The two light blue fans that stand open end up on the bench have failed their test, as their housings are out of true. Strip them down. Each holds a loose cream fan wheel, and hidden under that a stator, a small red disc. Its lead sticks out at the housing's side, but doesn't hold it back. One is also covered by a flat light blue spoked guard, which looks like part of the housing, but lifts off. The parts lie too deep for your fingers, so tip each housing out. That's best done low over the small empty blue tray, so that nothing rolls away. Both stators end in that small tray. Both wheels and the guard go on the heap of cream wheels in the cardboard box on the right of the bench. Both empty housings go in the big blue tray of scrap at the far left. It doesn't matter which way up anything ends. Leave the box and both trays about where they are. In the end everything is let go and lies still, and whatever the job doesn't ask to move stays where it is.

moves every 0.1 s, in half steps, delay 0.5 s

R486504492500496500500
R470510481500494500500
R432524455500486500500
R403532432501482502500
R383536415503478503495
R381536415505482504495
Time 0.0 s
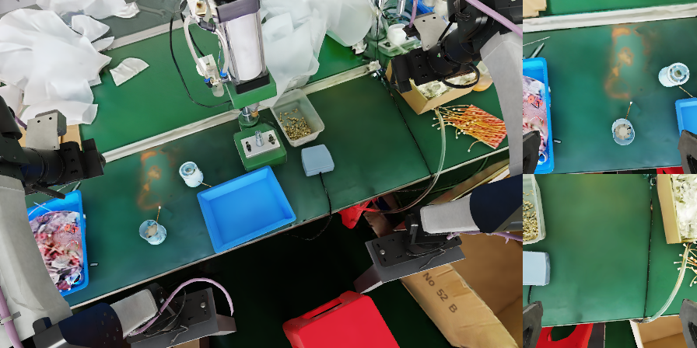C563 R569627368488588546597501523090 L396626325485587547596501528090

R380540421503484503495
R379544429503488503500
R376544438503492503500
R375542444505494504500
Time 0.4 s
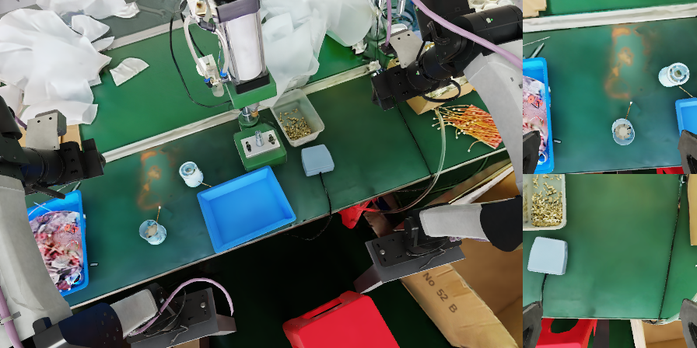C563 R559631363484589543595501533090 L396626325485587547596501528090

R368544453505496504495
R364546458505496504495
R359544462507494504495
R353542467507492506500
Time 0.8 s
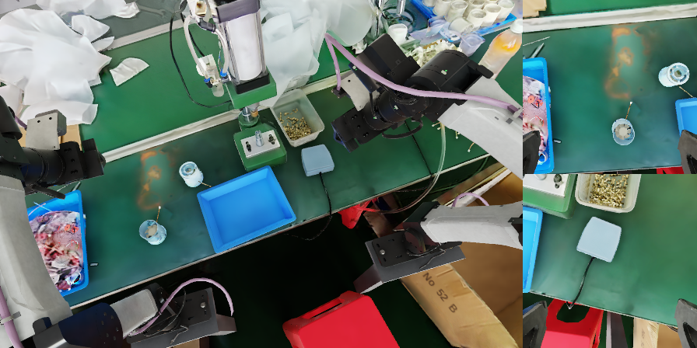C563 R536637346474588539585502552084 L396626325485587547596501528090

R343532472508490509500
R336524477507490512500
R336524483507488512500
R341528488507488511500
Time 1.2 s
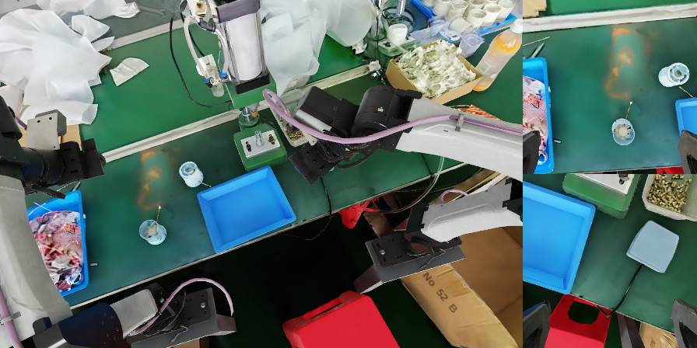C563 R511647333470589535577501564079 L396626325485587547596501528090

R348532505506486508494
R353536519507486506494
R363540541505484506495
R370544551503482503500
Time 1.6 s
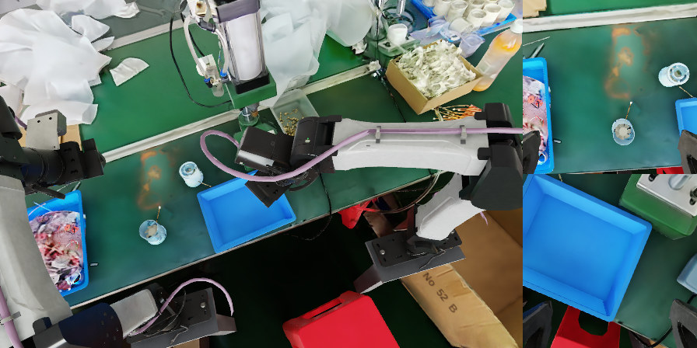C563 R487655327467589532570501571077 L396626325485587547596501528090

R383548572503484503500
R394550592502486501500
R415546592502486499500
R432542582501486498500
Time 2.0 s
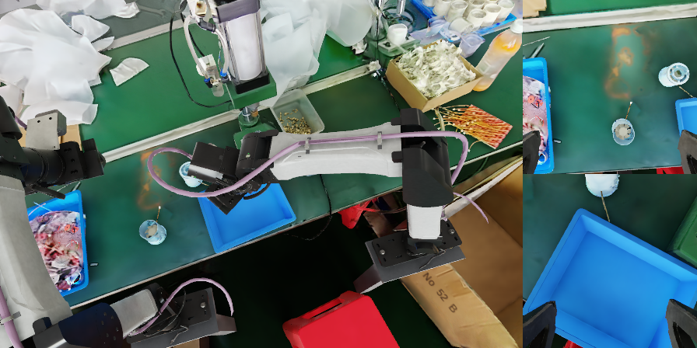C563 R462662327462587531565502576071 L396626325485587547596501528090

R464536552500488494500
R481530530498490491500
R495524509497492491500
R502522501497494491500
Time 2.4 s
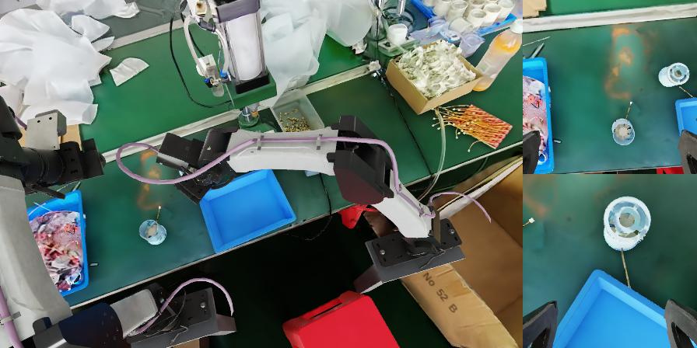C563 R442669338457585530561503579070 L396626325485587547596501528090

R510522501497496491500
R510522501498498491500
R508522502498498493500
R507522504498498493500
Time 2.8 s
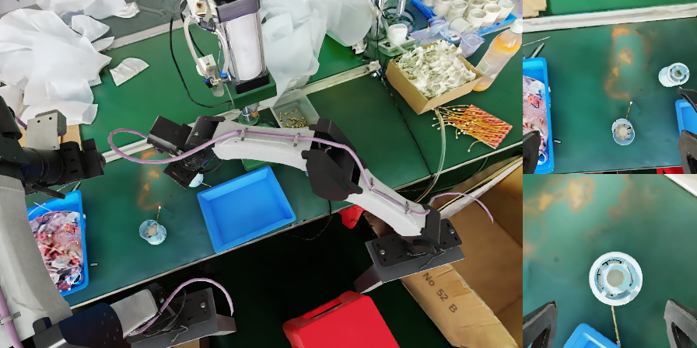C563 R433672348454584529558503582070 L396626325485587547596501528090

R507520504
R505514504
R504504501
hold
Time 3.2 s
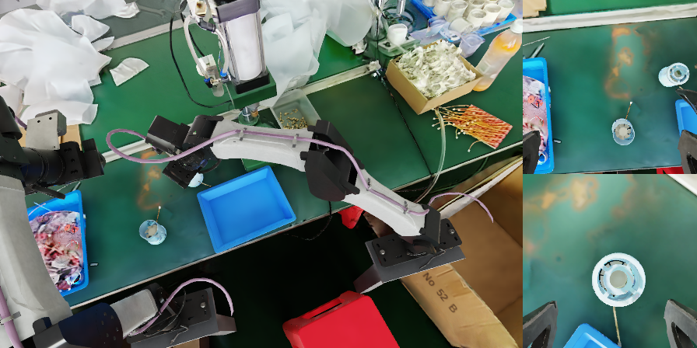C563 R433672348455585528556503583070 L396626325485587547596501528090

R498496499
R498494499
R498496499
R498496499
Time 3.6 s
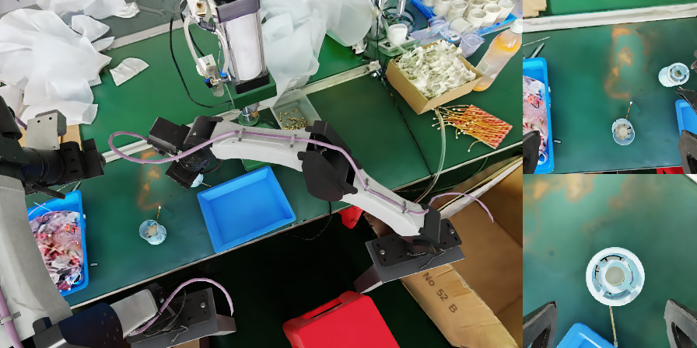C563 R434676348457586527556502583070 L396626325485587547596501528090

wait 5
R496502501
R493506504
R486516513
R482532518
R484548520
R490554520
R496544513
R499532510
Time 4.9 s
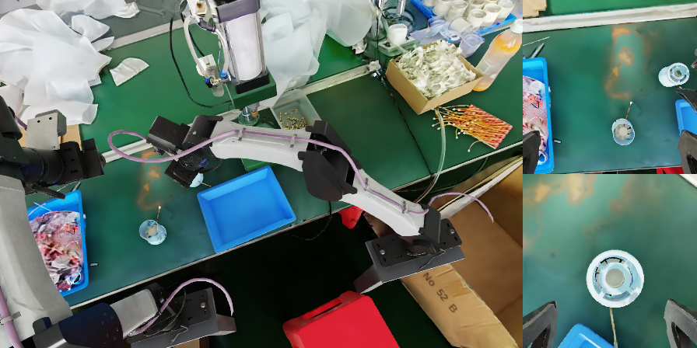C563 R433675348457586527556502583070 L396626325485587547596501528090

R501518504
R499512504
R501512502
R503516503
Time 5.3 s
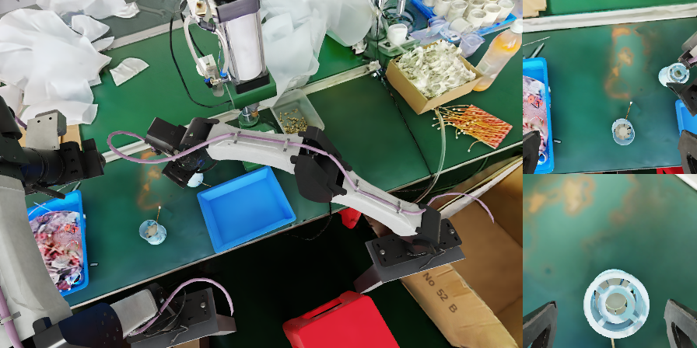C563 R429680351456585527556502583070 L396626325485587547596501528090

R506518502
R506518502
R506518502
R506514502
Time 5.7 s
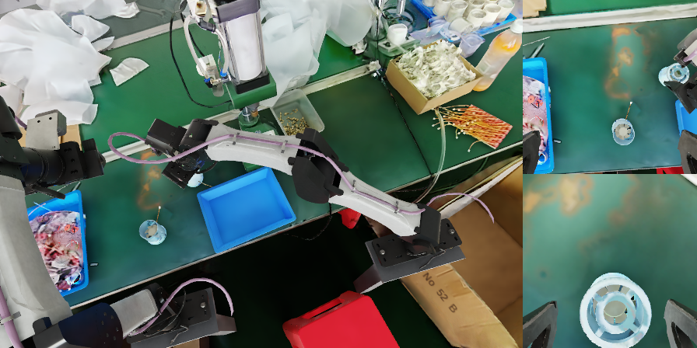C563 R429681352456585527556502583070 L396626325485587547596501528090

R504510501
R504506501
R502504499
hold
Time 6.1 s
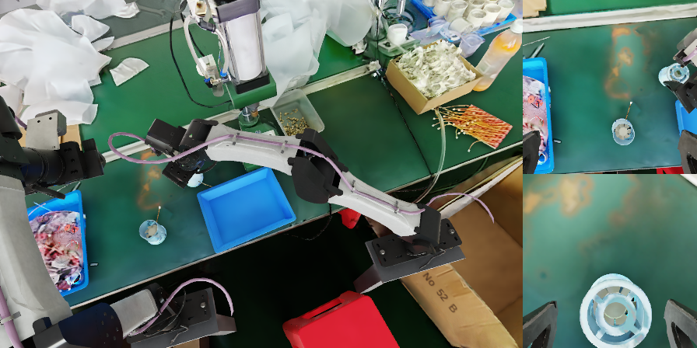C563 R429681352456585527556502583070 L396626325485587547596501528090

hold
hold
hold
hold
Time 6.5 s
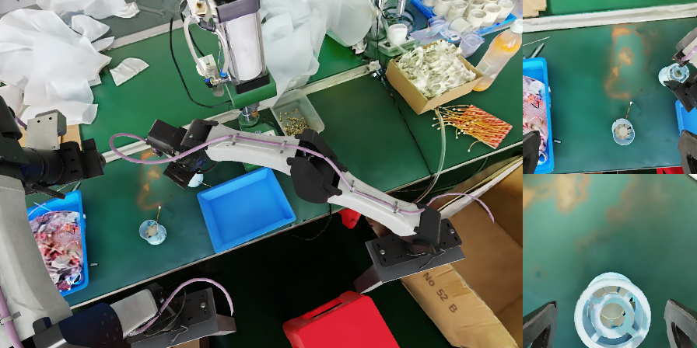C563 R429683352457586527556502583070 L396626325485587547596501528090

hold
hold
hold
R498496499499500502495
